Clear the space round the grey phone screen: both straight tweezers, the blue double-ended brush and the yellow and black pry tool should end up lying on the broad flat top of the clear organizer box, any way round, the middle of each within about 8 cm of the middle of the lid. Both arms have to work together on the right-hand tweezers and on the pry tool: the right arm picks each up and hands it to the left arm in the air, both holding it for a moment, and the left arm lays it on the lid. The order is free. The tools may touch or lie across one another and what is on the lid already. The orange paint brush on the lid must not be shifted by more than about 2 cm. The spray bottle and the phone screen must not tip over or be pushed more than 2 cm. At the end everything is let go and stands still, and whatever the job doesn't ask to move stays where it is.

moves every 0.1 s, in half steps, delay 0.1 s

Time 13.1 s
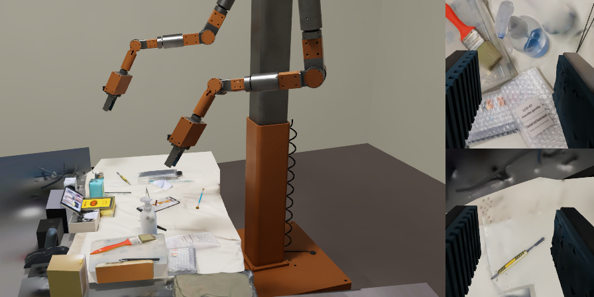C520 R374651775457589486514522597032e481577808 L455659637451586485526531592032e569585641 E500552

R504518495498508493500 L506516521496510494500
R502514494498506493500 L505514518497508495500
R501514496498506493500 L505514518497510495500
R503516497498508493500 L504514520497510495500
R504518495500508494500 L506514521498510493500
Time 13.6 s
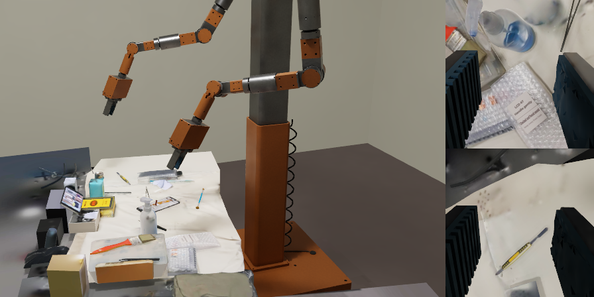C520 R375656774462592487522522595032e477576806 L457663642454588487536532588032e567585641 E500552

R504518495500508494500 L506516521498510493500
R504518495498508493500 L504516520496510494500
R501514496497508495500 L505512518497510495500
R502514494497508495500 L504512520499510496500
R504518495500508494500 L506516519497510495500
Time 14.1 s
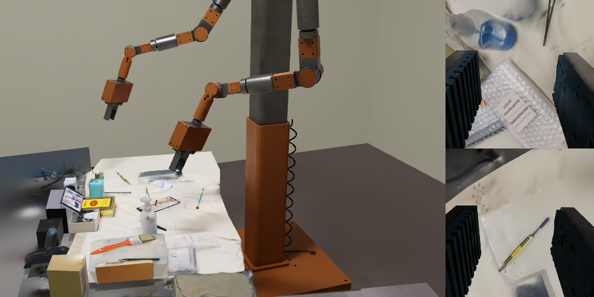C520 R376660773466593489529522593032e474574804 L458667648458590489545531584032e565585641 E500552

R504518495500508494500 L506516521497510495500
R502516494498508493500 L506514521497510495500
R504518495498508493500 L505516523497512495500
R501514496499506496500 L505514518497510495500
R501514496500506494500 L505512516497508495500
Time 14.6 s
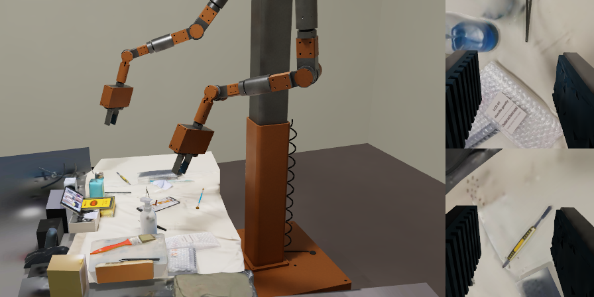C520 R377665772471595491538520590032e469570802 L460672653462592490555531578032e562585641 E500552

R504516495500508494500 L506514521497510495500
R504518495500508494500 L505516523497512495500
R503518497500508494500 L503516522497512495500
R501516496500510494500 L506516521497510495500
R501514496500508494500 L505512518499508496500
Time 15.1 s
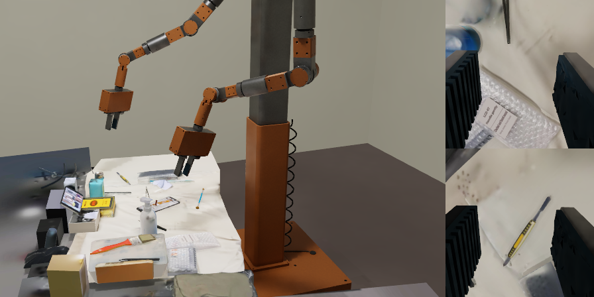C520 R378670771476597493546518587032e463566801 L462676658466594491563530571032e560585642 E500552

R503514497500506494500 L505512518499510496500
R503516497500508494500 L504514520499512496500
R504518495500508494500 L505516523499512496500
R502516494500508494500 L504514520497510495500
R499514496500510494500 L506514521497510495500
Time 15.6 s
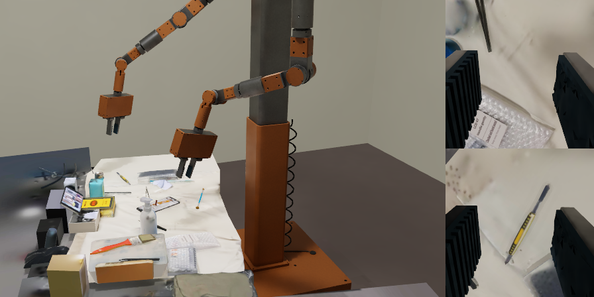C520 R379675769482598494554515583032e451558801 L464680664470595494572527564032e556586643 E500552

R499516496499508496500 L505516518499510496500
R503518497499506496500 L505518518499510496500
R507518498502508492500 L504516520499510496500
R501520496502508494500 L503518522499510496500
R501522496500508494500 L503520522499512496500
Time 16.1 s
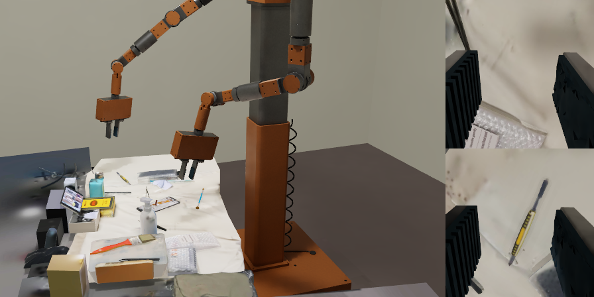C520 R379679769486599496561512578032e445559800 L465685670474596496579524556032e555592644 E500552

R502522494500510494500 L506520521499512496500
R499518496501508496500 L505516516499510496500
R501518496501506496500 L505516518499510496500
R504520495502508494500 L503518522499510496500
R504522495502508494500 L505520523499512496500
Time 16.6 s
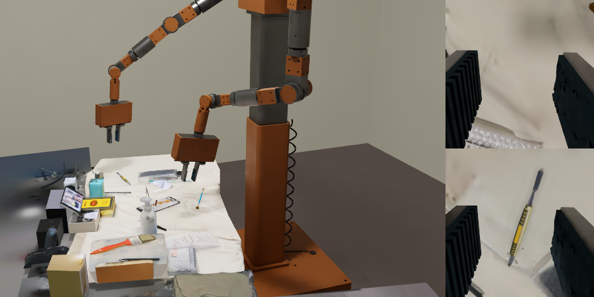C520 R381684768492600498568507573032e443565799 L467689675478598497586520548032e553601644 E500552

R502522494502508494500 L503518522501512498500
R502522494500510494500 L504518520501510496500
R501518496499508496500 L505518518499510496500
R501518496501506496500 L505518516499510497500e500532519
R503520497504508495500e501540492 L504516520501512496500e502542520
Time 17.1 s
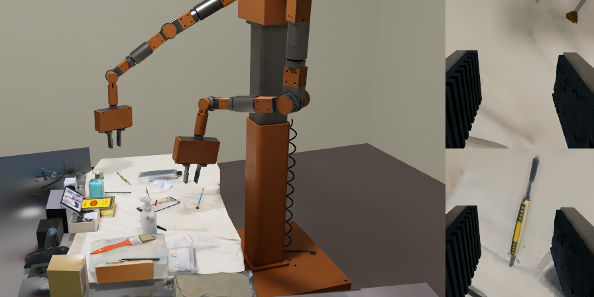C520 R381689767497600499573503568032e441572797 L467692681481598499591518538032e551610645 E500552

R501522496502508494500e501546492 L505520523502512494500
R500522494500508494500 L505520523499510496500
R501522496504508495500 L505520523499510496500
R501520496503508497500 L504518520501510498500
R502518494501508496500 L503516518501510498500e502538520
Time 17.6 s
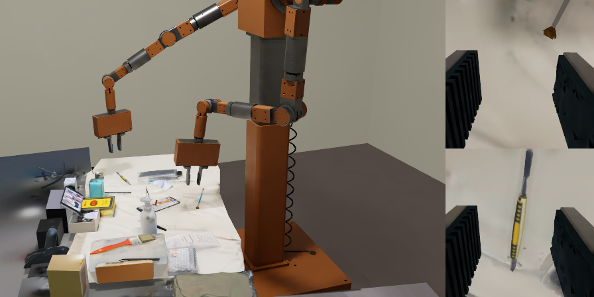C520 R382694765502600501579498562032e440580796 L470697687486599501595513529032e549621649 E500552

R504520495502508494500 L506518521501512496500e500542525
R502522494502508494500 L504520527503512497500
R502522494502508494500 L505520523501512496500
R502522494502508494500 L506520521501510496500
R501518496501508496500 L505518518501508496500e497536522
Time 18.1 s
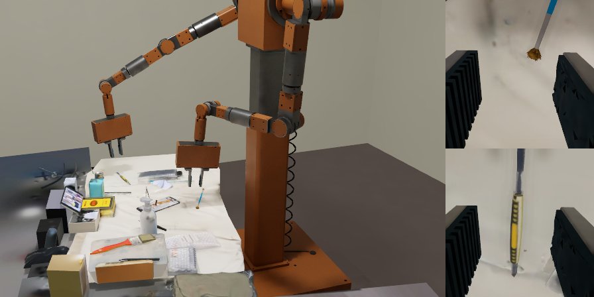C520 R383699764508600503583492555032e439587794 L472702692490599504598509518032e548630652 E500552

R501520496 L504518520501510496500e500516527
R503518497e503522490 L505516523501512496500
R500520500 L505518523501512496500
R501518496 L506514519501510496500
R502518494 L503516518501510498500e502510520
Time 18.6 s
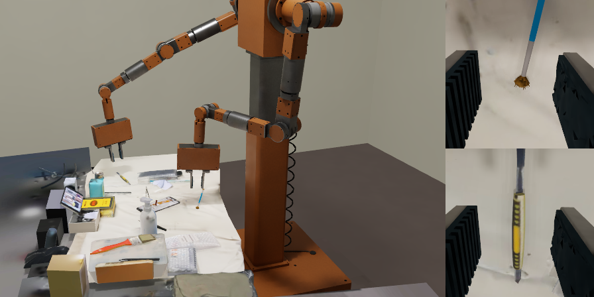C520 R385704763509600503584491553032e438591793 L473706698494600505600505509032e546635656 E500552

R503514497e505518491 L504512514501508498500e503514524
R501512498 L504510514503506499500
R501512498 L505510512501506498500
R501510498 L503510511501506498500
R501512498 L503510511501506498500e499506515
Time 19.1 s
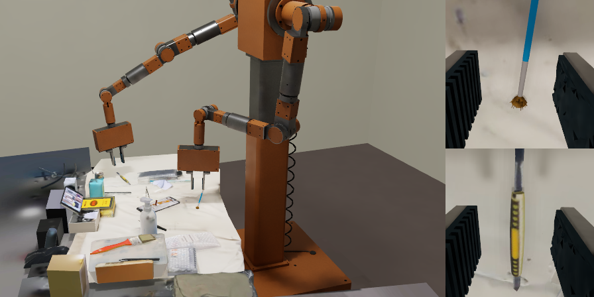C520 R385707762509600503584491553032e438593792 L474708701496600506600504502032e546638659 E500552

R503510499e507508492 L503508509501506498500e503500518
R503508499 L503508509
R500508500 L503506509501504498500
R500506500 L502506507
R501508498e507512492 L500508506501504498500
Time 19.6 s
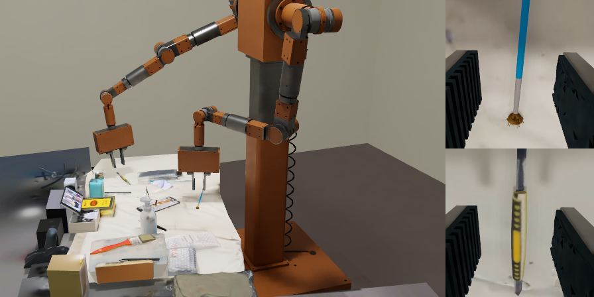C520 R385709762509600503584491554032e438595791 L475710703498600507600502498032e546639662 E500552

R501506498e508510490 L500504506
R500506500 L501504504e504500514
R500506500e507506485 L503504505500504500500e506500515
R501506498e506514489 L502504507
R497506501 L500506506503502499500
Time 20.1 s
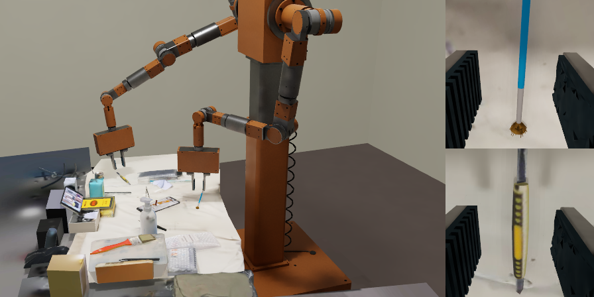C520 R386710761509600503584491554032e439596789 L475711705499600507600502494032e545639664 E500552

R500506500 L502506507503504499500
R500504500 L503504505
R501506498 L503504505500502500500
R501506498 L502506507501504498500
R500506500 L501506504e500504513
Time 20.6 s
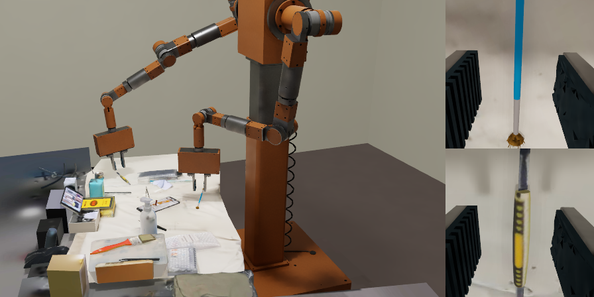C520 R386712761509600503584491554032e439597788 L476712706500600509600500492032e545640664 E500552

Re506512502 Le505502512
hold
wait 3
L500504500
L500508500
L499508502
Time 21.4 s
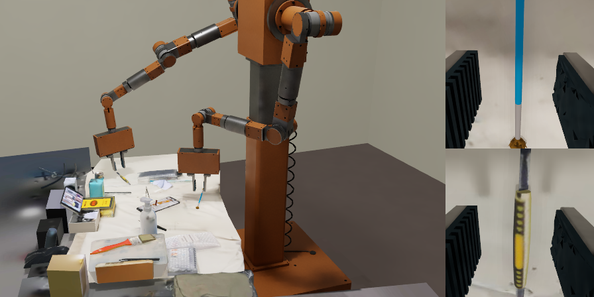C520 R386712761509600503584491554032e439597788 L475713707501600509600500491032e545640666 E500552

L499508502
L502508501
L502508501
L500508500
L500506500
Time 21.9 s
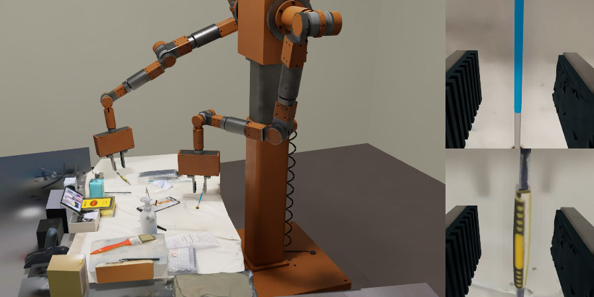C520 R386712761509600503584491554032e439597788 L475715707501600509600500491032e545640666 E500552

L500506500498502499500
L499508502
L499508502
L502508501
L500508500
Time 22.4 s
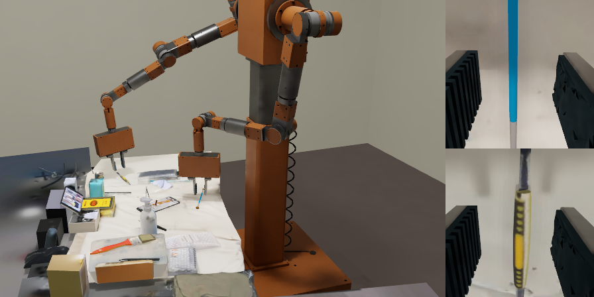C520 R386712761509600503584491554032e439597788 L476717707502600508600499490032e545640666 E500552

L500508500
L502508501
L500508500
L499508502
L501508503
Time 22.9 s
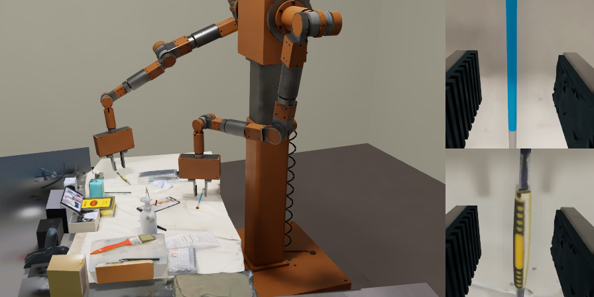C520 R386712761509600503584491554032e439597788 L476719708502600508600499490032e545640666 E500552

L500506500
L500506500
L501508503
L501508503
L500508500
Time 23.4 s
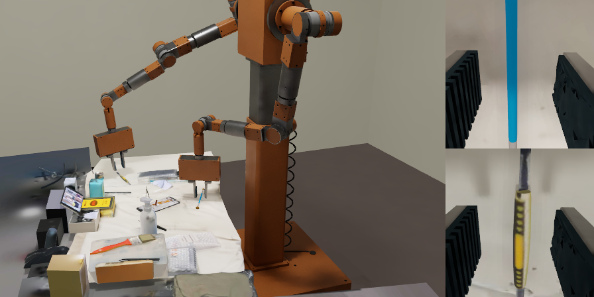C520 R386712761509600503584491554032e439597788 L476721708502600508599499490032e545640666 E500552

L500508500
L499508502
L499506502
L500504500
L500506500
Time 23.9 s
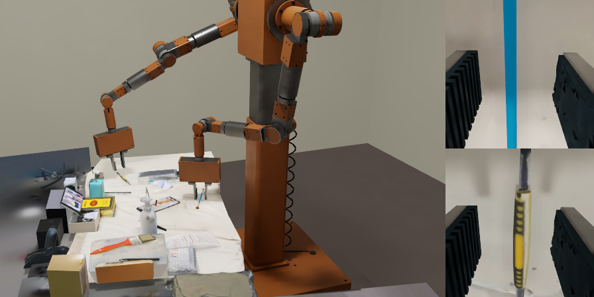C520 R386712761509600503584491554032e439597788 L476722709502600508599499490032e545640667 E500552

L500506500
L501506498
L500506500
L500506500
L500500500
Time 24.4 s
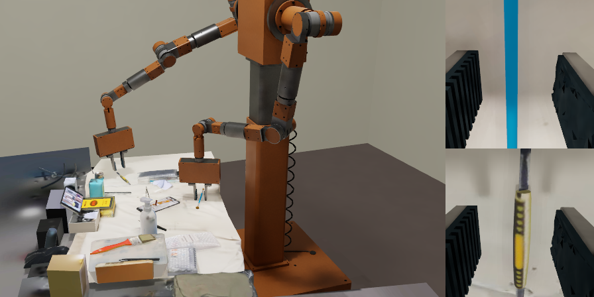C520 R386712761509600503584491554032e439597788 L476723709502600508600499490031e544640667 E500552

L500500500
hold
L500500500
L503498499
hold
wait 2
